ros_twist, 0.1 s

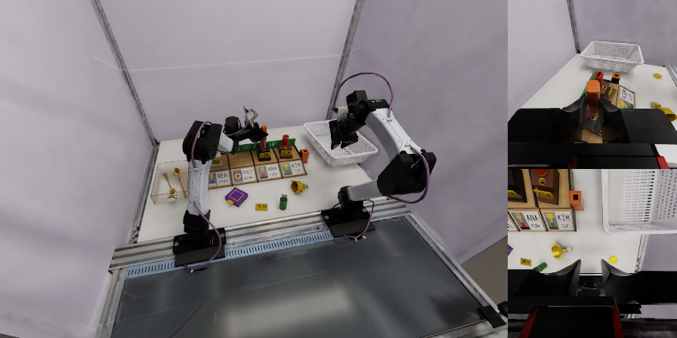R 210 -319 228, 56 0 -83, 1 -100 0, 44. L 427 -47 191, 32 -95 4, -95 -32 0, 20. Camera -432 176 756, 72 -14 -68, -19 -98 0

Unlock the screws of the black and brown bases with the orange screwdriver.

right_twist: {linear: {x: 0.000, y: 0.000, z: 0.000}, angular: {x: 0.00, y: 0.00, z: 0.00}}
right_gripper: {position: 0.044}
left_twist: {linear: {x: 0.002, y: 0.017, z: -0.001}, angular: {x: -0.03, y: -0.01, z: 0.95}}
left_gripper: {position: 0.000}
